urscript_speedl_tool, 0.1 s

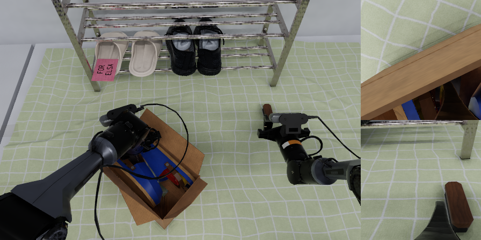R 293 706 461, -3 37 93, 100 0 3, 55. L -130 689 346, -13 96 26, 92 2 38, 32. Camera 777, 0 84 54, 100 0 0

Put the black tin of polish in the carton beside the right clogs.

speedl(in_tool([-0.017, -0.005, 0.013, 0.05, 0.01, -0.02]), a=5) # right
rq_move(119) # right
speedl(in_tool([0.002, 0.001, -0.027, 0.00, 0.00, 0.00]), a=5) # left
rq_move(174) # left
